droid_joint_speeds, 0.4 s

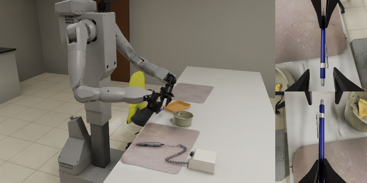R joints -13 -24 26 87 21 -22 70, 542 -79 131, 8 61 -79, 99 -13 0, 8. L joints 28 28 -45 -80 -6 15 68, 558 20 148, -7 -66 -75, -99 11 0, 36. Torso joints -152. Base. Camera 1034 -1656 884, -36 87 -34, 93 38 0

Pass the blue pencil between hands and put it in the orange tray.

[0.00, 0.00, 0.00, 0.00, 0.00, 0.00, 0.00, 0.98, -0.01, -0.12, -0.06, 0.14, -0.05, -0.06, -0.07, 0.74, 0.000, 0.000, 0.000, 0.000]
